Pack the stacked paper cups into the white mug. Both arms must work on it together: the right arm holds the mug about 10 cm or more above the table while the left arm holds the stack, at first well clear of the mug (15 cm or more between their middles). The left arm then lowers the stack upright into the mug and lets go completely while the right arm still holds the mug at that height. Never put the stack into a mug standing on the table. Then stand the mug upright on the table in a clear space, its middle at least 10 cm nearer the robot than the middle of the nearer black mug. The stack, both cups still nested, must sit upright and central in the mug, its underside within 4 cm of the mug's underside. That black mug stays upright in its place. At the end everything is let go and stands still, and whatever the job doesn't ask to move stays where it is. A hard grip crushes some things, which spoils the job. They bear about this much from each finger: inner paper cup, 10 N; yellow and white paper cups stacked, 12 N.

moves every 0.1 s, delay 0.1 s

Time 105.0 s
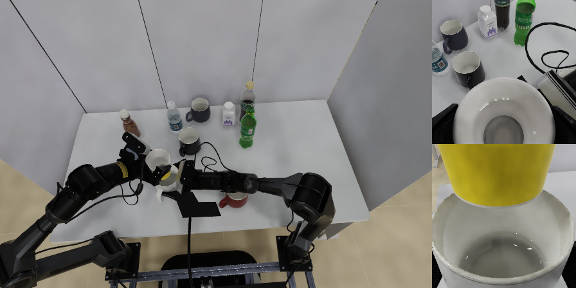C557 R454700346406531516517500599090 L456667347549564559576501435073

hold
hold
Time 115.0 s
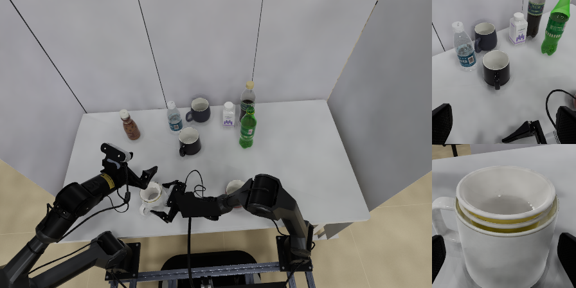C557 R443727341409531528530501595099 L443671348542555572586501450087

R519453495500500500500
R514458496501500500500
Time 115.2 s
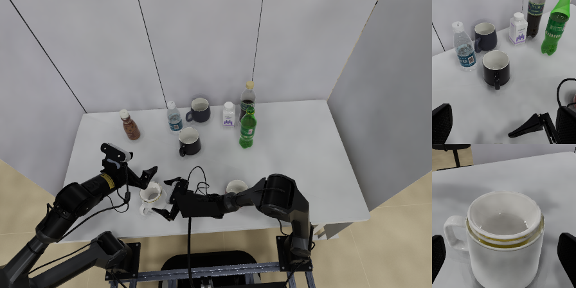C557 R446717340409530528530501595099 L443671348542555572586501450087

R509478498
R506493499
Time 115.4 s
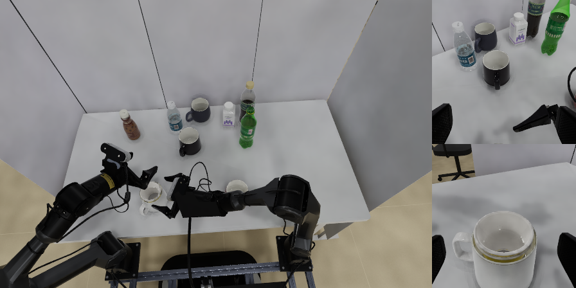C557 R448709340408528528530501595099 L443671348542555572586501450087

R503502500
R503503500
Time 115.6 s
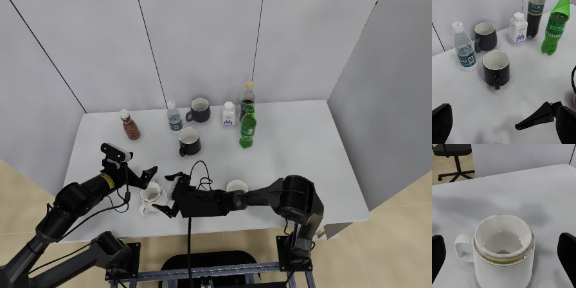C557 R448708340409529528530501595099 L443671348542555572586501450087

R502502500
R502502500
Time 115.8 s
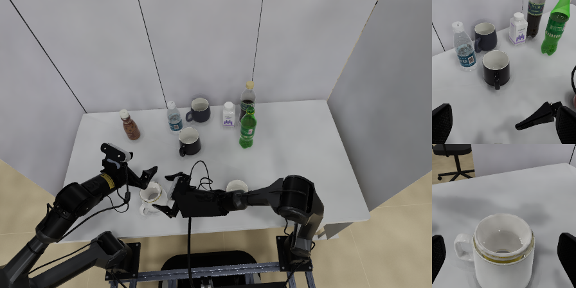C557 R448708340409529528530501595099 L443671348542555572586501450087

R502501500
R502501500
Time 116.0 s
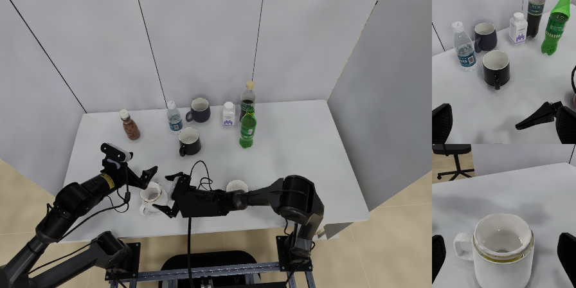C557 R448709340409530528530500595099 L443671348542555572586501450087

hold
hold
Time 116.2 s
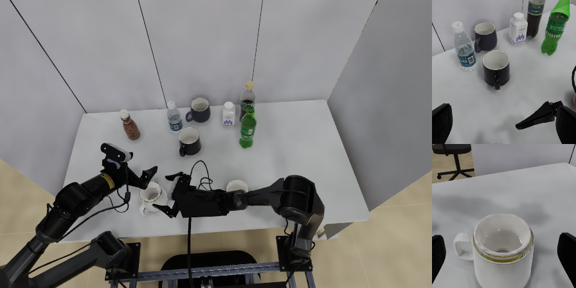C557 R448708340409530528530500595099 L443671348542555572586501450087

hold
hold
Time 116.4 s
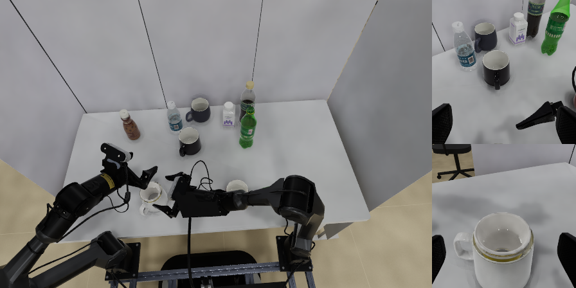C557 R449709340409530528530500595099 L443671348542555572586501450087

hold
hold
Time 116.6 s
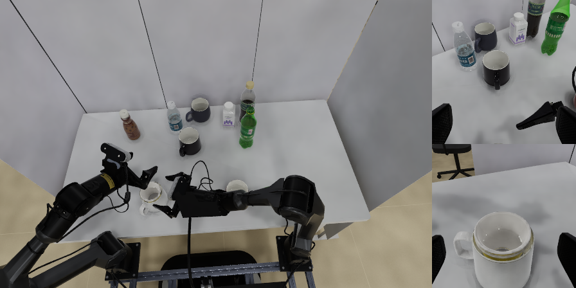C557 R449709340409530528530500595099 L443671348542555572586501450087

hold
hold
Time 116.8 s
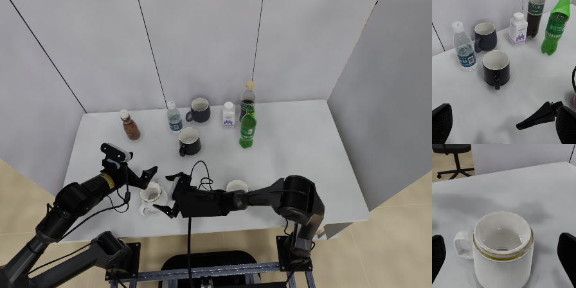C557 R449709340409530528530500595099 L443671348542555572586501450087

hold
hold
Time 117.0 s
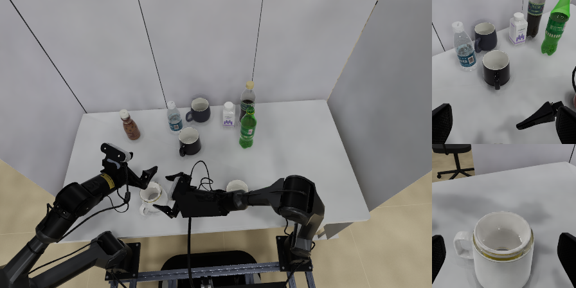C557 R449709340409530528530500595099 L443671348542555572586501450087

hold
hold
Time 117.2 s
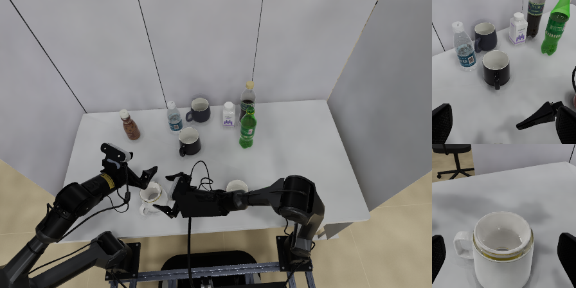C557 R449709340409530528530500595099 L443671348542555572586501450087

hold
hold
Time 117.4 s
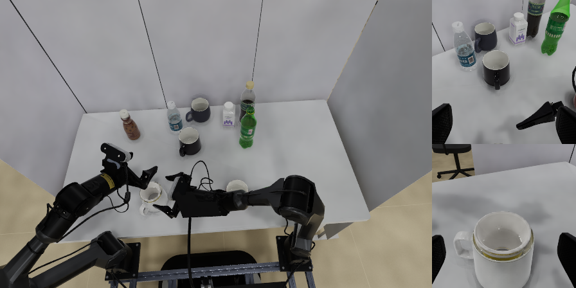C557 R449709340409530528530500595099 L443671348542555572586501450087

hold
hold
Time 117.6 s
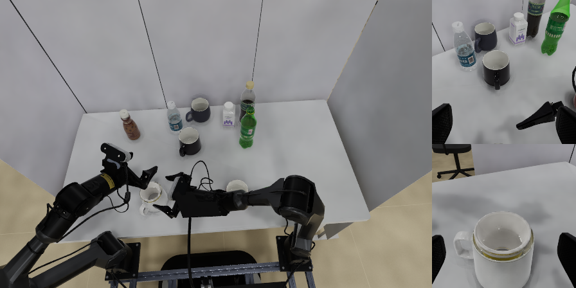C557 R449709340409530528530500595099 L443671348542555572586501450087

done
